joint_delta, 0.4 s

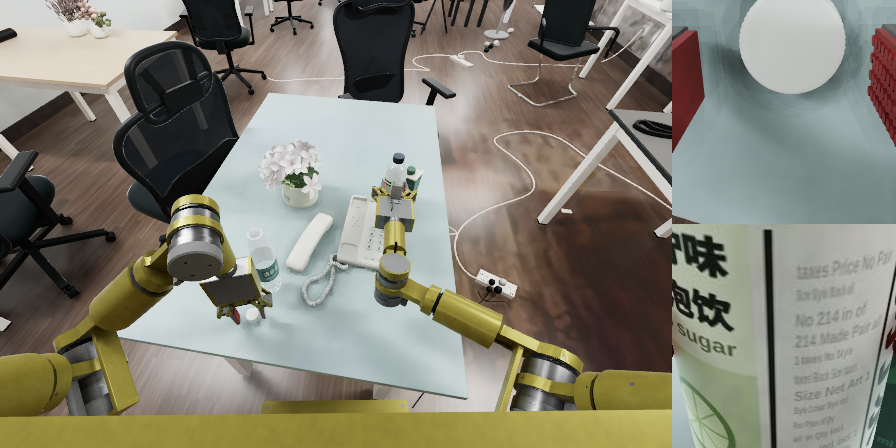R joints -73 103 -145 64 -71 -64 -90, 709 -177 103, 96 -16 -23, -17 -99 0, 56. L joints -114 -93 150 -115 -25 127 -86, 342 197 29, -1 0 -100, 22 -98 0, 50. Torso joints 187. Base. Head 0 50. Camera 63 2 685, 65 -1 -76, -1 -100 0

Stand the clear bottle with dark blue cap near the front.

R510492487529528481477458 L495479485492501530502501 B500500500
